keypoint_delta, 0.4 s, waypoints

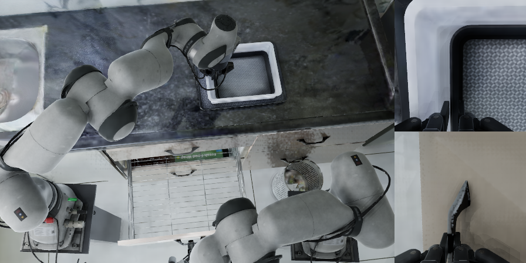R -9 1593 35, -7 77 64, -9 -64 76, 11. L 82 1294 666, -4 100 -1, 99 4 11, 15. Camera 1326, 1 95 32, 100 -1 0

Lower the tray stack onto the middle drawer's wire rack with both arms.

R500499498503510489501491512 L500500500505500501496499500
